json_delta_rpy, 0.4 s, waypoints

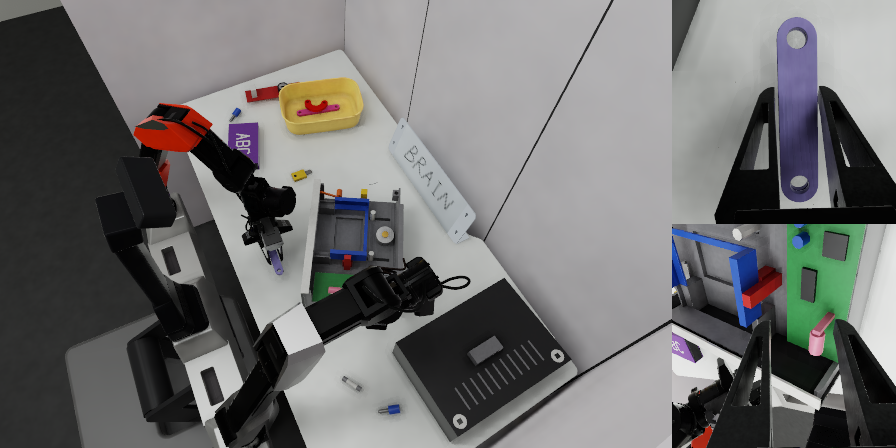R 356 -250 205, 29 48 -83, -42 -71 -56, 30. L 218 -4 53, -6 -54 -84, -100 8 1, 21. Camera 107 -571 1157, 23 45 -86, 90 -45 0

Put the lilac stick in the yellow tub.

{"right": {"rotation": {"roll": 0.0, "pitch": -0.1, "yaw": 0.0}}, "left": {"position": {"x": 94.5, "y": 132.0, "z": 35.6}, "rotation": {"roll": 1.3, "pitch": 1.5, "yaw": 24.6}, "grip": 0.00}}
